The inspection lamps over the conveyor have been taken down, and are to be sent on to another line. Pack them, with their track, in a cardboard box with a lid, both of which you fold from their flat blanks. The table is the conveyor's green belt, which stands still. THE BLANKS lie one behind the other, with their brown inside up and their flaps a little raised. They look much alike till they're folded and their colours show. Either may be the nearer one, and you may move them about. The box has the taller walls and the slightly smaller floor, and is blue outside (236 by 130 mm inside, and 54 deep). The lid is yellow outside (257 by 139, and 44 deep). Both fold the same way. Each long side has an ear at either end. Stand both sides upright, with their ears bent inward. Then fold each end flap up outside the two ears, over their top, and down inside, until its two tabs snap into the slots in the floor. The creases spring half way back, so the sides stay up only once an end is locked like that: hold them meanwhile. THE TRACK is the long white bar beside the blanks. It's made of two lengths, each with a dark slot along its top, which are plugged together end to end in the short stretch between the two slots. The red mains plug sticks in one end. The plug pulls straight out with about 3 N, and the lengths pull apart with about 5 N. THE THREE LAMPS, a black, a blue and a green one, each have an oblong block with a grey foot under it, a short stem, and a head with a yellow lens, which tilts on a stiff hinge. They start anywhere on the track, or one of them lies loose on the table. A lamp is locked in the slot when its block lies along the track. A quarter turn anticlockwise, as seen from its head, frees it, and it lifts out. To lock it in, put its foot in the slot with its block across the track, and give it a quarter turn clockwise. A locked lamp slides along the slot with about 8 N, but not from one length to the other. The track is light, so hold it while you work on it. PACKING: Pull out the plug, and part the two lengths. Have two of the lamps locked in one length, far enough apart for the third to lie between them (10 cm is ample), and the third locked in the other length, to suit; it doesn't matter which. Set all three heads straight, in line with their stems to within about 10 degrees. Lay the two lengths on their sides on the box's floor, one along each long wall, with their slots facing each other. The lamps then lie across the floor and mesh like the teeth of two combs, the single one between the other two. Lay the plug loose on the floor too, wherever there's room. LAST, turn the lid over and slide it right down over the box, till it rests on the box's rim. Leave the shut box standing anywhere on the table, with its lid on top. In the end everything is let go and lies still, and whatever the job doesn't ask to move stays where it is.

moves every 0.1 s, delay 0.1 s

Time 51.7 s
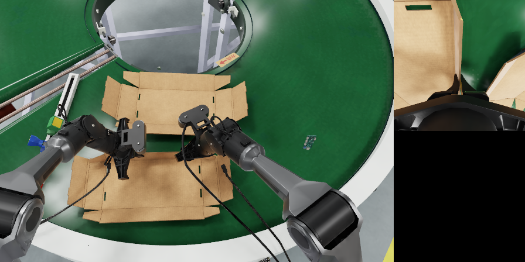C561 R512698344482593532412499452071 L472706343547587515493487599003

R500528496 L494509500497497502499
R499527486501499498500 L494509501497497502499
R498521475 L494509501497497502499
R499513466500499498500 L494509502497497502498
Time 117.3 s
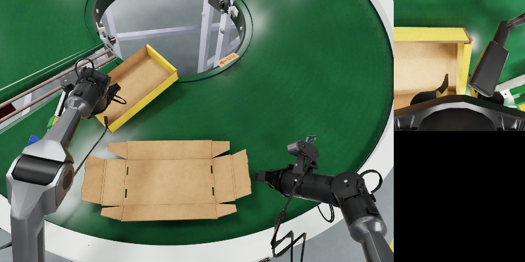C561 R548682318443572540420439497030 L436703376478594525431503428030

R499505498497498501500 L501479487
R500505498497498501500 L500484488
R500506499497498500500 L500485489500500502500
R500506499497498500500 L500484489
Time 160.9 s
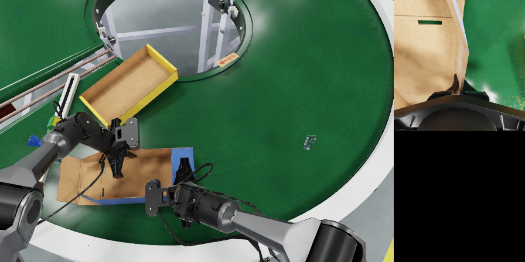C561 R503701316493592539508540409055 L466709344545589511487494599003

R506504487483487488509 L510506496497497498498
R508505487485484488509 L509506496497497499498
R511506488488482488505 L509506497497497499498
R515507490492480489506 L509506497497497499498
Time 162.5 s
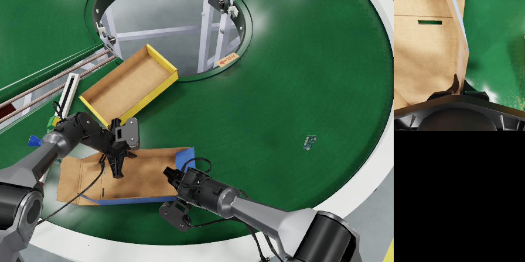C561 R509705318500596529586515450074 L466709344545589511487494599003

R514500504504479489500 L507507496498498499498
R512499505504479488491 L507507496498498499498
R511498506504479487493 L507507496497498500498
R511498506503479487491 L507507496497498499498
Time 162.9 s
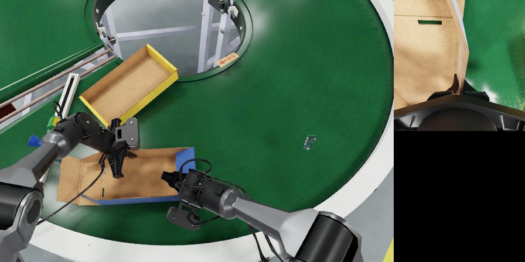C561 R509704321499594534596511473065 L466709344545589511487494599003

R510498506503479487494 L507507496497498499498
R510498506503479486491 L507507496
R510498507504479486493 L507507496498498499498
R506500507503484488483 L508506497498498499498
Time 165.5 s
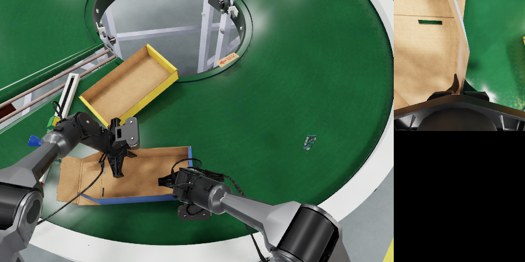C561 R509707328507591541599490505010 L466708344544589512485494599003

R503502498501498501491 L510507494497499499498
R502504498500497508491 L510507494497499499498
R503504497500497507491 L510507494497499499498
R502501497500498503492 L510506495497499499498
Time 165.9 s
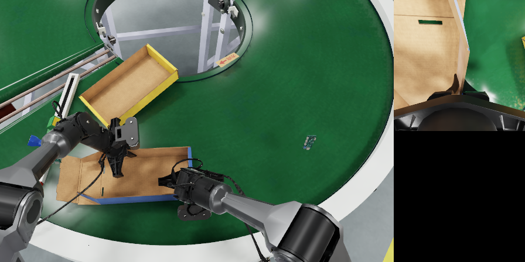C561 R509708328501591541600496506009 L466709344544589512486494599003

R503501497 L510506495497499498498
R503501497 L510506494497499498498
R503501497 L510506494497499499498
R503501496 L510506495497498499498
R503501497 L510506494497498498498
R503501497 L510506495497499498498
R505501496 L508497504501497498518
R507501495500500498493 L506488514505495497518
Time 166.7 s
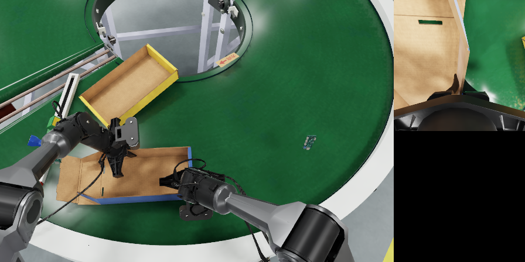C561 R508708328500591541600497507009 L466709344544589511486494599008

R507501495 L506489513505495497512
R509501495499500497493 L505488512505495497500
R509501494499500497493 L502475512504495497500
R509501494499500497493 L500463511504496497500
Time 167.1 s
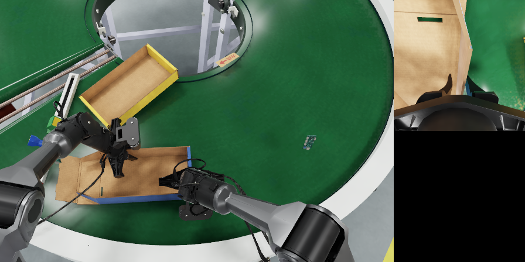C561 R508708328499591541600498507008 L466709345544589512485494599020

R512502493499500496493 L496453510505496497520
R515502492499500496493 L493448507505497496520
R518502491499500496493 L485455502503497497510
R520503490499500496493 L480463499501496498500
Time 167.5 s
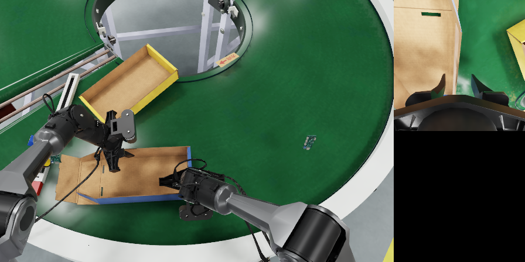C561 R509708328498591541600499507008 L463698345545588514485492599040

R520503491499500495493 L484473500500496499500
R519503492499500495493 L485482501499496499500
R519503492499500494493 L486487501498495499500
R519503492499500494493 L486489501498495499500
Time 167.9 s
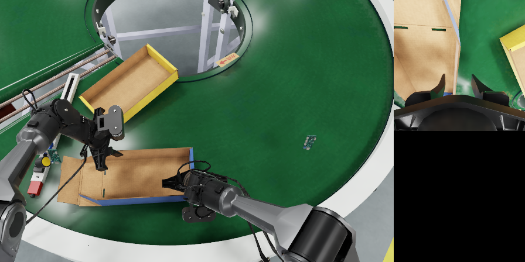C561 R510708327497591542600500507008 L457695343543590510484497599040

R518503493498500494493 L488489502498495499500
R518503493498500494493 L491489503499496499500
R517503493499500494493 L494489504500496498500
R518506492498501494493 L498490504500497498500
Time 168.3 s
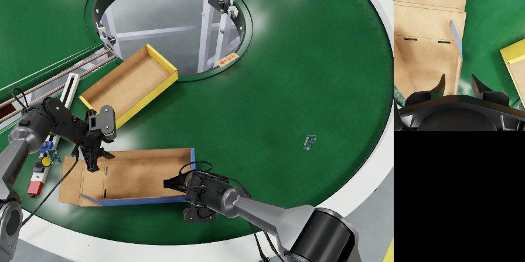C561 R511708326497591542600500507008 L452695341542591507482501598040

R518508491497501493493 L500491504501497498500
R519510490496501493493 L501492503501498498500
R520511489496501492493 L501493503
R520511489496501492493 L502493503
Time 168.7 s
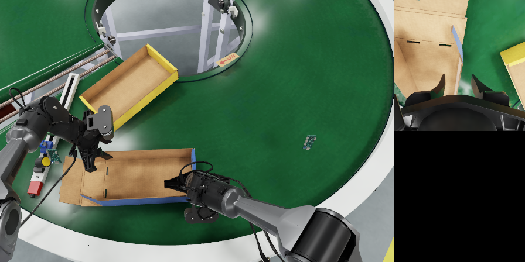C561 R511708326497591542600501507008 L451695341542591506482501598040

R520511489496501492493 L503493504
R520511489496501492493 L503492504
R520511489496501492493 L503493503
R520511489496501492493 L503493503
R520511489496501492493 L503493504
R520511489496501492493 L503493504
R520511489496501492493 L503493503
R520511489496501492493 L503493503
R520511489496501492493 L503493503
R520511489496501492493 L503493504
R520511489496501492493 L503493504
R520511489496501492493 L503493503
R520511489496501492493 L503493503
R520511489496501492493 L503493503
R520511489496501492493 L503493503
R520511489496501492493 L503493503
R520510489496501492493 L502494503
R520511489496501492493 L502495503
R520511489496501492493 L501496503
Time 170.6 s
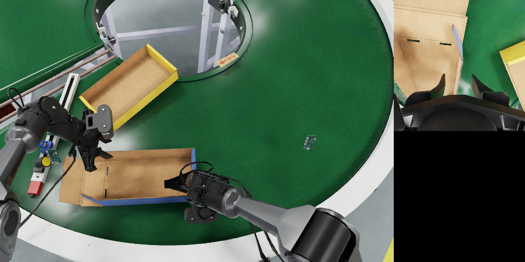C561 R511708326497591542600501507008 L452694341543590507481501598040

R520511489496501492493 L501497503
R520511489496501492493 L501497502
R520510489496501492493 L501497502
R520511489496501492493 L501497502
R520511489496501492493 L501497502
R515506490497500494493 L494507501500499500500
R509502491498500496493 L488517500499498500500
R510502491498500496493 L482525497498496501500
R510503491498500496493 L479531495497496502500
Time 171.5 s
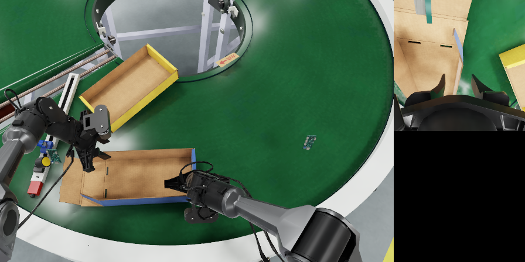C561 R511708326497591542600501507008 L449696340543590507478503598040

R511503491498500496493 L479528489497492505506
R511503491498500496493 L479522483496489507506
R512503491498501496493 L487516474498488507500
R512503491498501496493 L493511468500488505500
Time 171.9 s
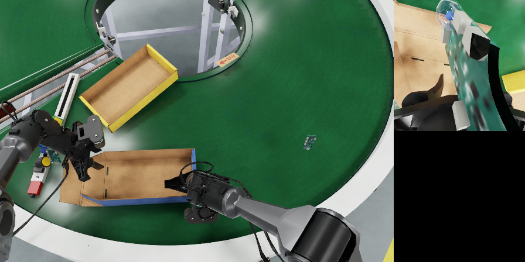C561 R511708326497591541600501507008 L443703335538592508468505595045

R512503491498501496493 L496506467501489504500
R512503492498502496493 L497503468501490504500
R511503492498501495493 L494493474501491504496
R511503492498501495493 L488484481502493505500
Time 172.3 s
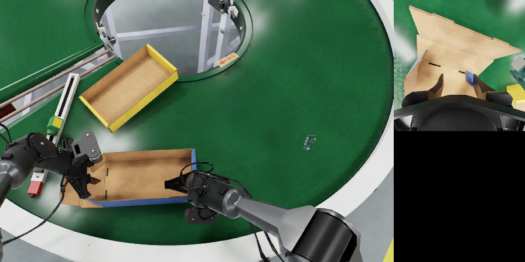C561 R511708326497591541600500507008 L442701324533593515455502589044

R511503492498500495493 L489488480502495505494
R510503492498500496493 L491497474501496504500
R510503492498500496493 L493509468500498503500
R510503492498500496493 L495515467
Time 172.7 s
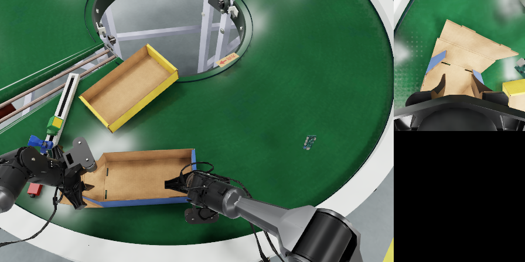C561 R511708326497591541600500507008 L441695316530593520451497587039

R511503492498501495493 L496526476
R511503492498501495493 L496534488
R510503491498500495493 L496528511
R509503491498499495493 L496517528501500502500
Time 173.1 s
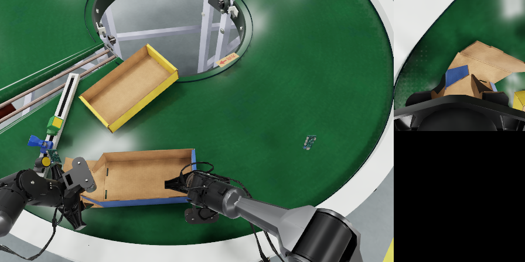C561 R511708326497591541600500507008 L441701310530593520450497587039

R509503491498498495493 L495510539
R509503491498498495493 L495506545502500502500
R509503492498499495493 L492493531502492499492
R510503492498499495493 L490482514501486496492
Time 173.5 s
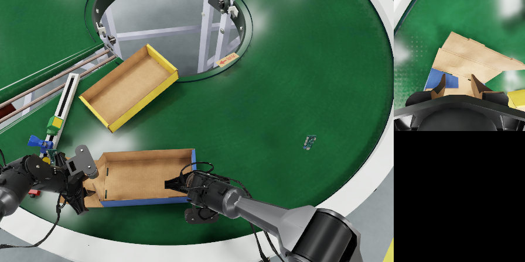C561 R511708326497591541600501507008 L439701321529593522449496586035

R510503492498500496493 L489478502499481494491
R510503492498500496493 L489476498497480492494
R510503492498500495493 L487486500496479492493
R511503492498501495493 L486495503495479492495
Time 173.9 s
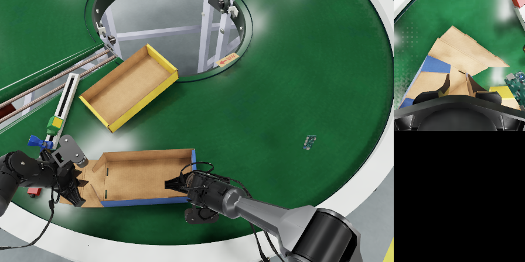C561 R511708326497591541600501507008 L436693320532591528431502573024

R511503492498501495493 L485501506495479492493
R510503492498500496493 L485502506494480491495
R510503492498500496493 L485503506494480491494
R510503492498500496493 L485503506494480491500
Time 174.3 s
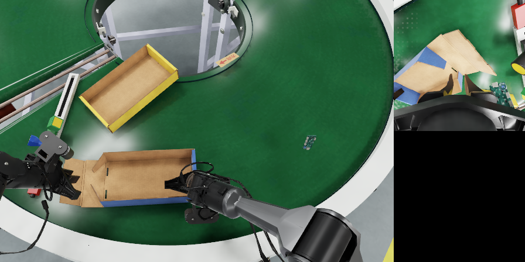C561 R511708326497591541600501507008 L431692320534589532417512554015

R511503492498500495493 L485504507494479491494
R511503492498501495493 L485504506494479491500
R511503492498501495493 L485504506494479490500
R510503492498500496493 L485505506494480490500
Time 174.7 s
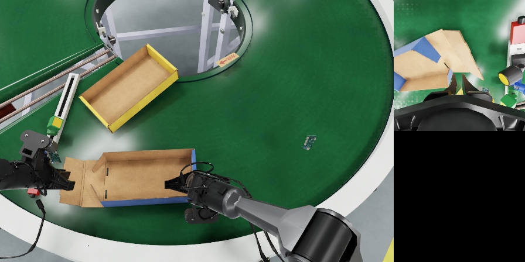C561 R511708326497591541600501507008 L427691321534587536408522533009

R510503492498500496493 L485506506493480490492
R510503492498500496493 L485506506493480490492
R511503492498500495493 L486518503493489489500
R511503492498500495493 L488526501494497488500
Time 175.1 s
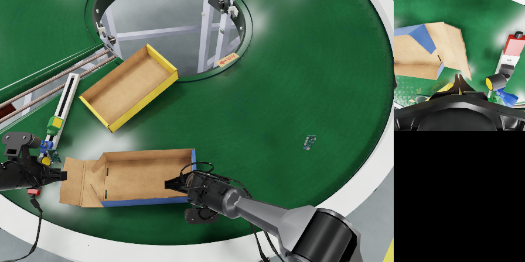C561 R511708326497591541600501507008 L422691322535585540407534511000

R511503492498501495493 L490531499495503489500
R511503492498500495493 L495525497496504492500
R510503492498500496493 L502523496496504493500
R510503492498500496493 L507521495496504494500
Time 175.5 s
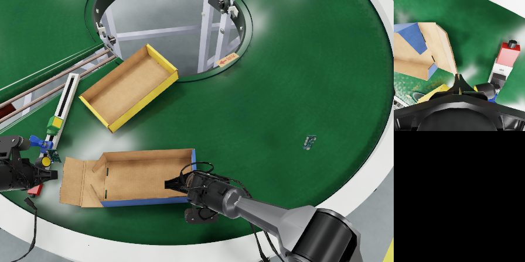C561 R511708326497591541600501507008 L419697322543582538410542512000

R510503492498500496493 L509522494496504494500
R511503492498500495493 L509520494496503494500
R511503492498500495493 L508519495496503494500
R511503492498500495493 L507518496496502495500
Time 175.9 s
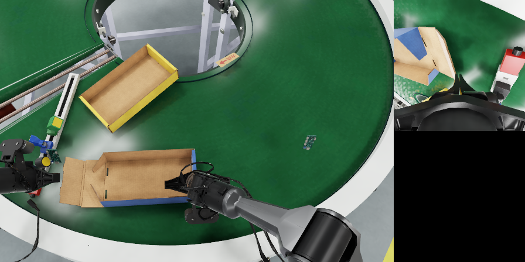C561 R511708326497591541600501507008 L420700322547580537412545514000

R511503492498500495493 L506518495496502495500
R510503492498500496493 L506518495496502495500
R509503492498500496493 L506515495496502496500
R509503492498500496493 L505512495496502497500
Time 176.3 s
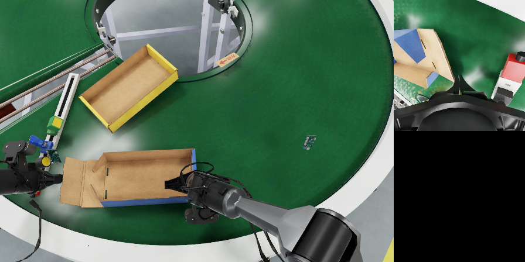C561 R511708326497591541600501507008 L421703322549579536413548514000

R509503493498500496493 L505510494497502497500
R509502493498500496493 L505510494497502497500
R509502493498500496493 L505510494497502497500
R509503493498500496493 L505510494496501497500
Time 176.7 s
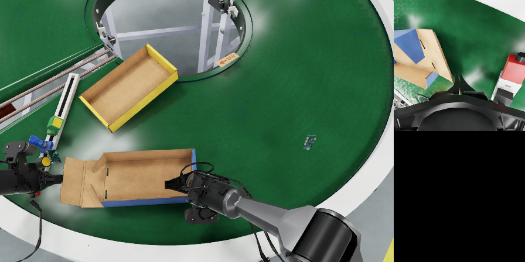C561 R511708326497591541600501507008 L421703322550579536413548515000

R509503493498500496493 L505510494496501497500
R509502493498500496493 L505510494496501497500
R509502493498500496493 L505510494496501497500
R509503493498500496493 L505509495496501497500
R509502493498500496493 L505509495496501497500
R509502493498500496493 L504507495497501498500
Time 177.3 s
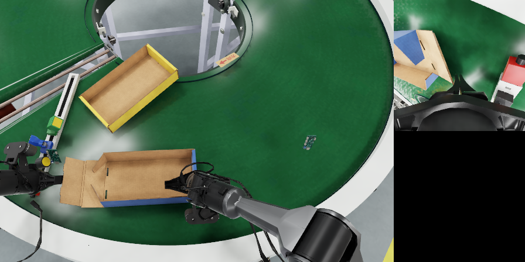C561 R511708326497591541600501507008 L421704322550579535414549514000

R509503493498500496493 L504506496497501498500
R509503493498500496493 L504506496497501498500
R509502493498500496493 L504505496498501498500
R509502493498500496493 L503505496498501498500
R509503493498500496493 L503505496498501498500
R509503493498500496493 L504505496498501498500
R509502493498500496493 L504505496498502498500
R509502493498500496493 L504505496498502499500
R509502493498500496493 L504505496498502499500
R509503493498500496493 L503505496498501498500
R509503493499500496493 L503505496498501498500
R508502494499500496493 L503505496498501499500
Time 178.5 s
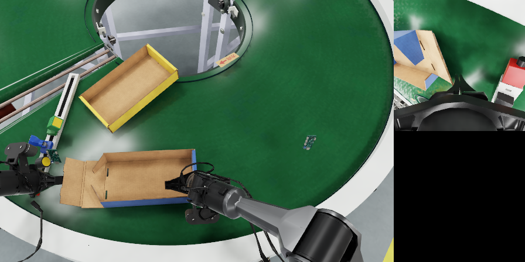C561 R512708326497591541600500507008 L421704322550579535414549514000

R508502494499501496493 L504505496498502499500
R508503494499501496493 L503505496498501498500
R508503495499501496493 L503505496498501498500
R508502495499500497493 L511509495497501499500
R507502495499500497493 L519513494496502500500
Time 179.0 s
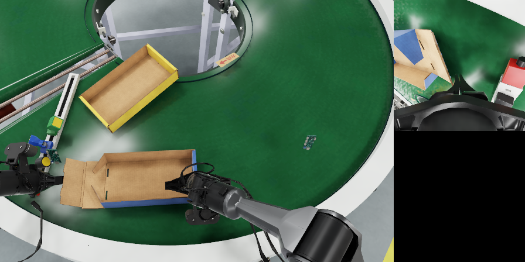C561 R512708325497591541600500507008 L422705322550579535414549513000

R507502495499500497493 L525515493496502499500
R506502496499500497493 L529513493496501498500
R505502496 L531508493495502495500
R504502496 L532503494495503493500
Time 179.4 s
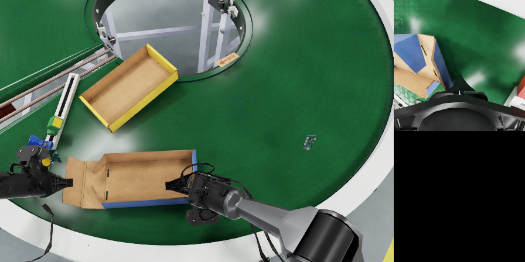C561 R512708325497591541600500507008 L429708321551580532414550512000

R502501496499500498493 L533496494494504490500
R500501496500499499493 L534491493494505488500
R498500497500499500493 L537489492494506487500
R496500497 L539487492495507487500
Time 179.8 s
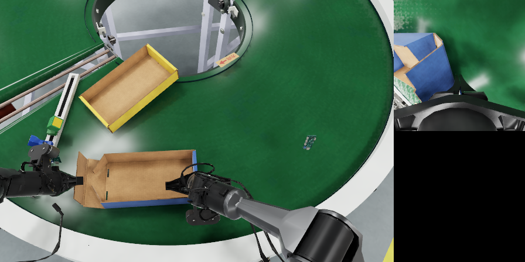C561 R512708325497591541600500507008 L437706321558576529419557511000

R496500498500499501493 L538489494497506490500
R494499498500498502493 L538491494497506492500
R499500497500499500493 L524487495498505492514
R504501497499500498493 L508483495499505491512
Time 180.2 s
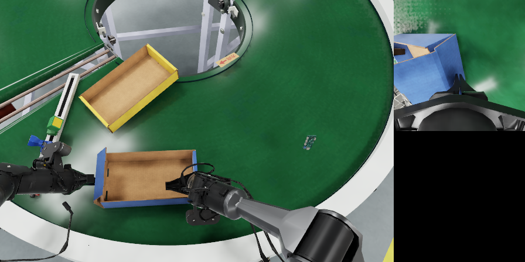C561 R512708325497591541600500507008 L445704321563573527423562513004

R503501497 L501482495499504493521
R503501497 L500482495499504495513
R501501497 L505487494499504498517
R499501497 L510491493499503499512
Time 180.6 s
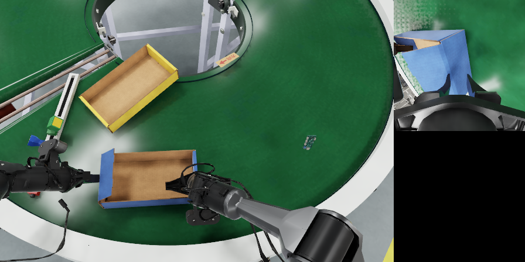C561 R512708325497591541600500508008 L444699321565570527425565513030

R498501497500499500493 L517497494498502502511
R497500497 L522503494498502505506
R497500497 L518506495497501504500
R498500497 L513509496497499508500
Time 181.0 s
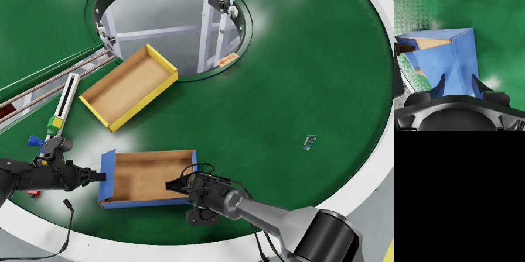C561 R512708325497591541600500508008 L448698321562573528422561513041

R498500497500499500493 L511511496497498511500
R497500497 L509511497498498511500
R497500497 L505511499499497514500
R498500497 L502510502500495519500
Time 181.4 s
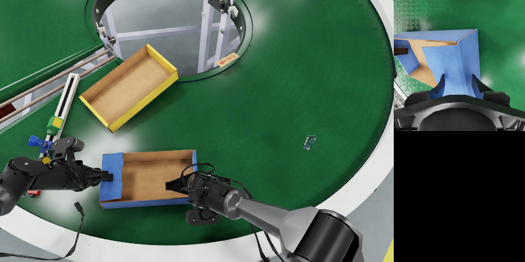C561 R512708325497591541600500508008 L451700321553580529415552510041

R498500497 L500509502500496515500
R498500497 L500506505501496515500
R498500497 L500504509504496516500
R498500497 L500502512505496516500
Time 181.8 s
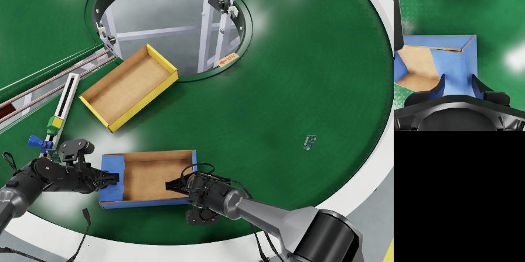C561 R512708325497591541600500508008 L452702320538588527408538504041

R498500498 L499501512505497511500
R498500498 L498499511505499506500
R498500498 L498499511505501504500
R499500498 L499498511505501503500
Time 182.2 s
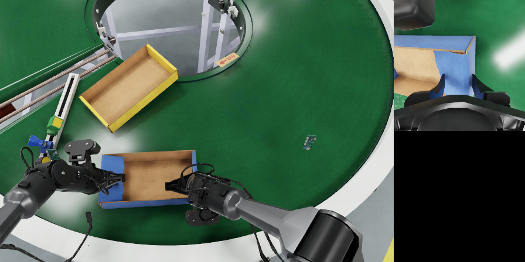C561 R512708325497591541600500507008 L452703320530591528405531501041

L499498511505501503500
L499498511505501503500
L499498511505502503500
L499498511506502503500
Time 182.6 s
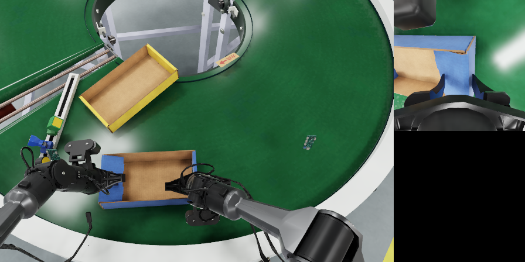C561 R512708325497591541600500507008 L452703320530591528405531501041

L499498511506502503500
L499498511505502503500
L499498511505501503500
L499498511505501503500
L499498511505502503500
L499498512506502503500
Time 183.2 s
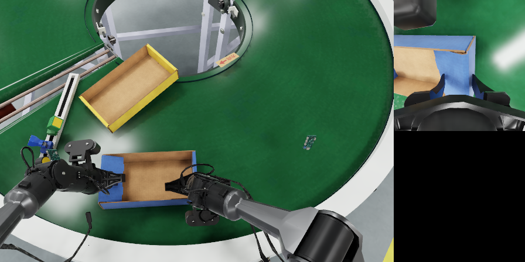C561 R511708324497591541600501507008 L452703320530591528405531500041

L499498512506502503500
L499498511505502503500
L499498511505502503500
L499498512505501503500
L499498512505501503500
L499498512506502502500
L499498512506502502500
L499498512506502503500
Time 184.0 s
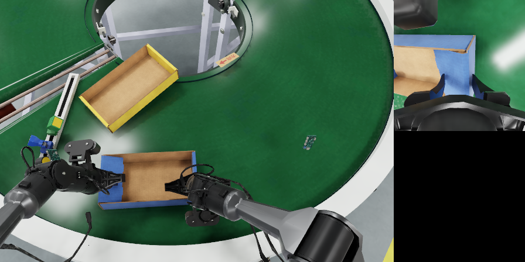C561 R511708324497591541600500508008 L452703320530591528405531501041

L499498511505501503500
L499498512505501502500
L499498512505501502500
L499498511506502503500
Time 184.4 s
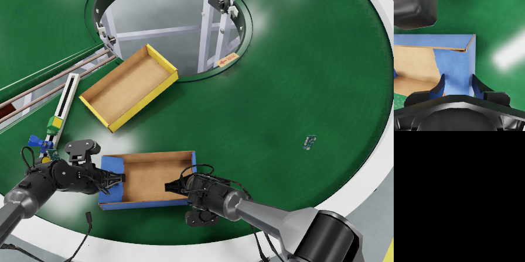C561 R511708324497591541600500508008 L452703320530591528405531501041

L499498512506502503500
R501501501 L500495517509500509500
R503501501500501499493 L501492522513499516500
R505501500 L502495521512497519500
R506502500499502498493 L503498520511496519500
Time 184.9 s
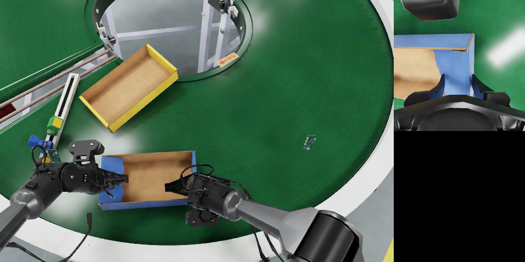C561 R511708324497591541600500508008 L452703320517594530402518500041

R509502500499502497493 L501505518508497517490
R511502500499503497493 L498511515506499515490
R510502501499503497493 L499509514505502510495
R509502501499503497493 L500510512505503506494
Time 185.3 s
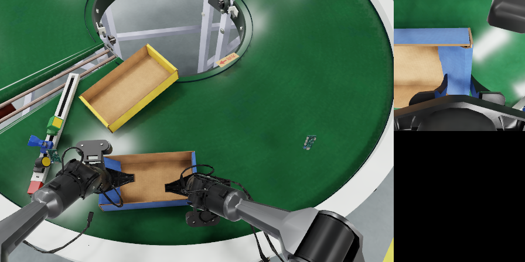C561 R512708324497591541600500509008 L451705322500595532400503492032

R509502501499503497493 L500510511505505504494
R509502501499503498493 L500511510505505502500
R509502501499503498493 L502509510505506502500
R509502501499504498493 L502506510504506502500
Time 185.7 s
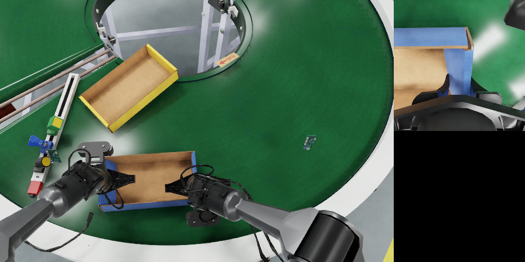C561 R512708324497591541600499510008 L450708322499595533400501492027

R509502501499504498493 L501503509504506502500
R509502501499504498493 L501502509504506502500
R509502501499504498493 L502502509504506502500
R509502501499504498493 L502502509504506502474
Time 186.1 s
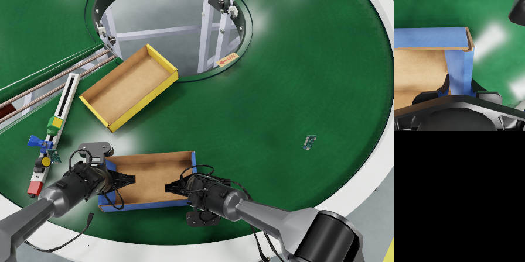C561 R512708324497591541600499510008 L450708322499595532400501492027

R509502501499504498493 L502502509504506502474
R507502501499503499493 L504501509505506502488
R506502501499503499493 L505501509505507502490
R505502501 L505501508504507502490
